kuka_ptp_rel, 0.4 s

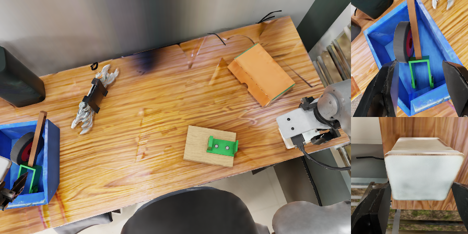R joints -50 -108 69 -17 14 11 56, 184 -324 71, -1 -8 -100, 100 1 -1, 63. L joints -90 126 -97 -19 -60 20 -30, 247 305 128, 61 -20 -77, -58 -78 -25, 46. Camera 87 15 698, 30 -8 -95, -27 -96 0

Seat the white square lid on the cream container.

R: PTP_REL {A1 -0.20, A2 1.01, A3 -0.45, A4 -3.10, A5 -2.56, A6 5.57, A7 0.67}
R: GRIP(55.8)
L: GRIP(45.8)
